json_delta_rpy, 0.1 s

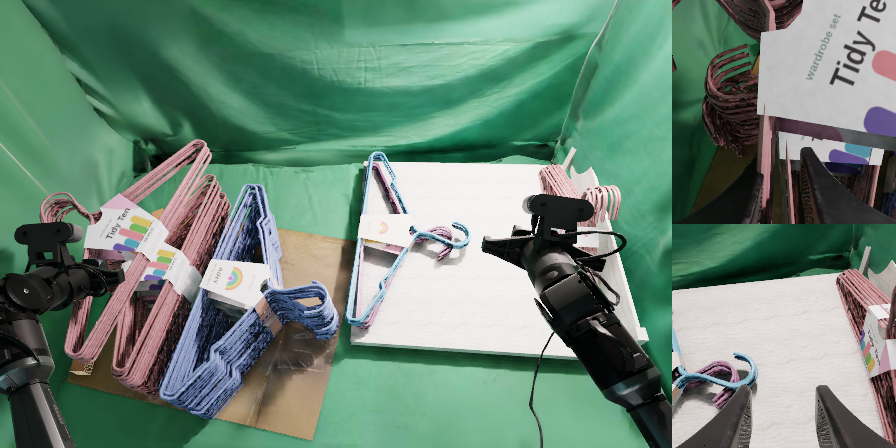R 367 -244 302, 78 -10 -61, -17 -98 -5, 32. L 321 464 292, 67 14 -73, 13 -99 -7, 15. Camera 2 3 910, 54 8 -84, 3 -100 -8

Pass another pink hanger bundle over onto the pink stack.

{"right": {"position": {"x": 1.9, "y": -1.8, "z": -2.8}, "rotation": {"roll": -0.4, "pitch": 0.3, "yaw": -0.8}}, "left": {"position": {"x": -0.4, "y": 0.2, "z": -3.1}, "rotation": {"roll": -0.7, "pitch": 0.3, "yaw": 0.8}, "grip": 0.00}}
